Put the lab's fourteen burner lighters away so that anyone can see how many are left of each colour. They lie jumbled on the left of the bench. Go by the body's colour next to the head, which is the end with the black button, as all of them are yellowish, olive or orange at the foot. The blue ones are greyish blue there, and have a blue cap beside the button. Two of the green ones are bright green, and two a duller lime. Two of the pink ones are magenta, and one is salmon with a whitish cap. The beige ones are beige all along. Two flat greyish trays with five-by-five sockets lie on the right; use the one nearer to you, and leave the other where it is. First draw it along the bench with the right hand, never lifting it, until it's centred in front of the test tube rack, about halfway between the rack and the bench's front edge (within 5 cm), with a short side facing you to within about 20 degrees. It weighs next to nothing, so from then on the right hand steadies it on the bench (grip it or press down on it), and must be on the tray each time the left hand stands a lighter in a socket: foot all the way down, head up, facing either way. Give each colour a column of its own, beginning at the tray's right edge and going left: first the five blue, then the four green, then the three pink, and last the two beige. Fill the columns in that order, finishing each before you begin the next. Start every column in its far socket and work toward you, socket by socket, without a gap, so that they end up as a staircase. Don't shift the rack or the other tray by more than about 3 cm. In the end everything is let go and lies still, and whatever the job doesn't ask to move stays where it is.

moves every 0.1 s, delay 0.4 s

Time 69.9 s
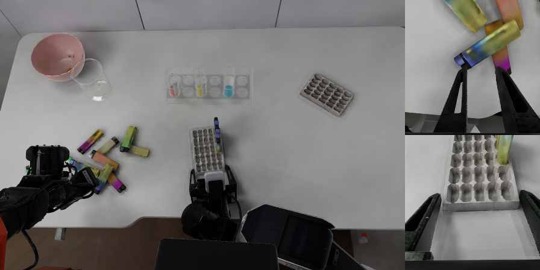C566 R496715319490536593599501510077 L426707308521590537570459558026

L500500499489452480500
L500500500489452480500
L500499500489452480500
L500499499489452479500
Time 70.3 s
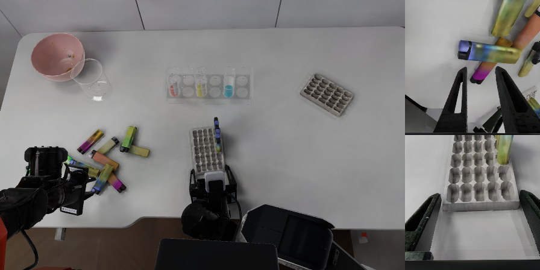C566 R496715319490536593599501510077 L425708307521590537498463593026

L500499500490451479500
L501503499495473489500
L501505499499495498500
L501507499
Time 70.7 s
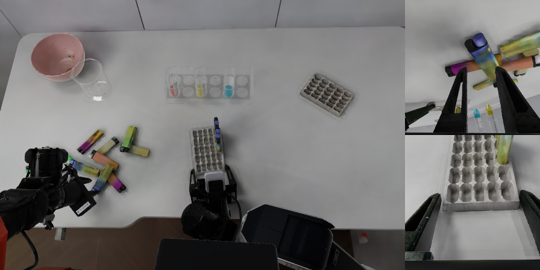C566 R496715319490536593599501510077 L425708307521591537427490568026

L501505500
L501503499
hold
hold
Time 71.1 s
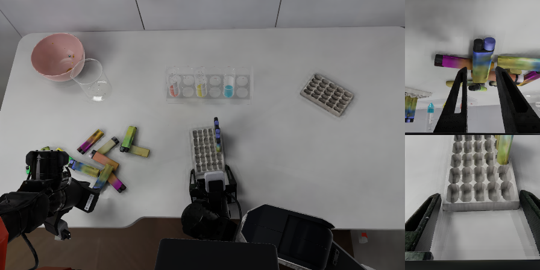C566 R496715319490536593599501510077 L425709307521590538412500548026

R501502499
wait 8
R501502500 L498505501499500501500
L497510503497501502500
R501502499 L497513502497500502500
R501502499 L498514501
L499512499
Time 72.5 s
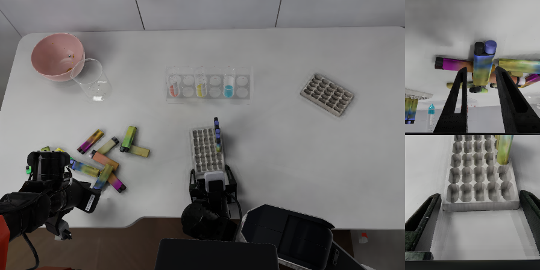C566 R496715319490536593599501510077 L425710307521590537412500548026

L499510499
R501502499 L500507500
L500505500
L500502500499500500475
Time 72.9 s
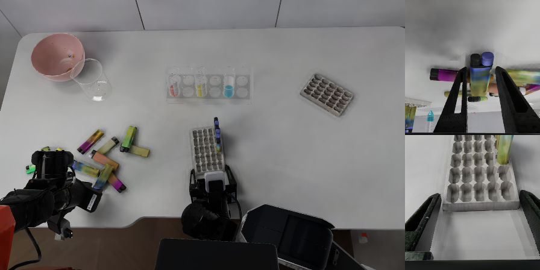C566 R496715319490536593599501510077 L425715308520591535413500549026

L499501500500500500475
L499500500500500500479
L499500500500500500479
L500500500500500500479
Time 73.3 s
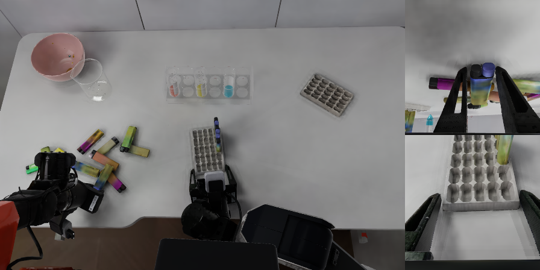C566 R496715319490536593599501510077 L425716308520592535413500549022

L500498500
L500495500
R501502500 L500488499
L500482500
R501502499 L500472504
R501502499 L500466504
L500474504503500500490
